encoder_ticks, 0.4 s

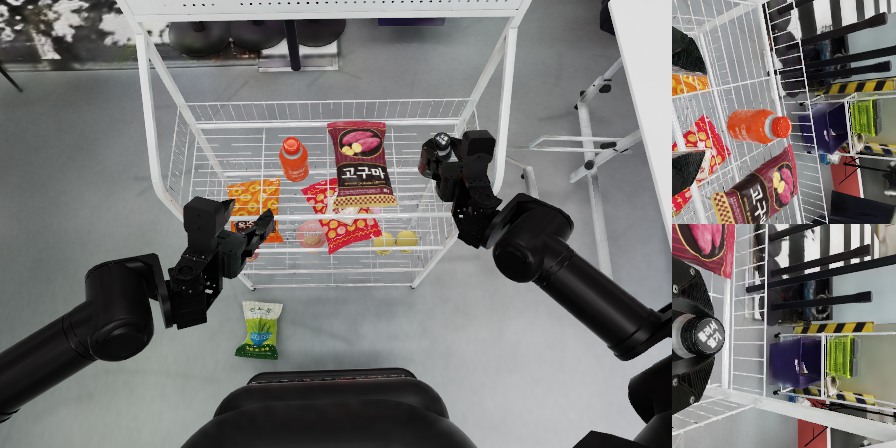R joints -27 -54 49 -105 -75 17 -42, 599 -250 139, 87 2 -50, 2 -100 0, 37. L joints -19 62 -45 -136 82 28 51, 455 141 167, 78 -23 -59, -28 -96 0, 65. Camera 161 -9 915, 32 -1 -95, -3 -100 0
1740,1438,2607,848,1200,2237,1574,37,1833,2756,1534,506,2980,2369,2630,65

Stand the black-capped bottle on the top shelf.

1757,1476,2592,895,1238,2238,1598,65,1833,2756,1534,506,2980,2369,2630,65
